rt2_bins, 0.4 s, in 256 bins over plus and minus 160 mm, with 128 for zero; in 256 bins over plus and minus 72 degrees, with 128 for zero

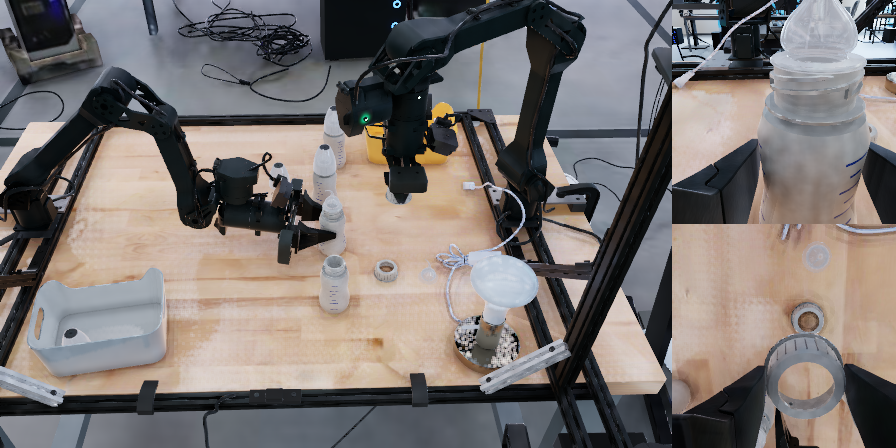R -107 -204 185, 0 -1 -100, -100 0 0, 38. L -57 -96 59, -11 -99 -10, -99 11 1, 46. Camera -873 -73 813, 74 -3 -68, -3 -100 1

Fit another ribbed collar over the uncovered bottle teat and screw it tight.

0 160 194 120 128 128 117 255 128 128 128 128 128 128 254
